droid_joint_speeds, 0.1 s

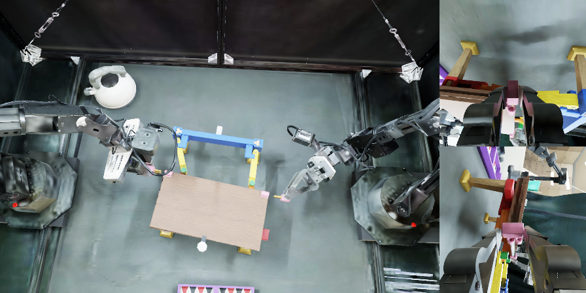R joints -48 11 68 -84 -83 95, -8 -176 128, -58 80 -11, -15 3 99, 26. L joints 22 -17 47 -36 41 51, 40 157 129, -21 -50 -84, 98 -15 -16, 13. Camera -184 -12 924, 35 0 -94, 4 -100 1

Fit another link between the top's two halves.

[0.10, 0.02, -0.09, 0.08, 0.02, 0.08, 1.00, 0.00, 0.00, 0.00, 0.00, 0.00, 0.00, 1.00]
